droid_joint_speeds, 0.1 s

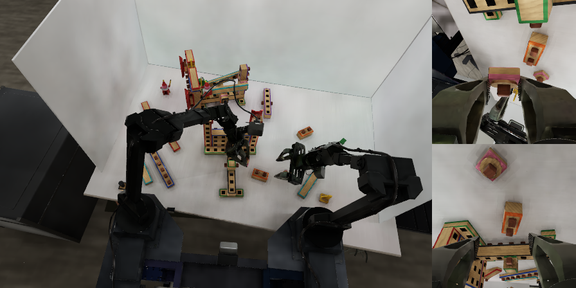R joints -3 -4 62 57 37 47, 232 -185 98, 14 49 -86, -98 17 -7, 61. L joints -37 21 16 -44 65 83, 231 -55 144, -43 -47 -78, 90 -22 -37, 31. Camera -197 31 996, 50 3 -87, 7 -100 1

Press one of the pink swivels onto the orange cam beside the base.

[0.04, 0.10, 0.04, 0.19, -0.10, 0.02, 0.09, -0.10, 0.11, -0.06, -0.05, -0.09, -0.02, 1.00]
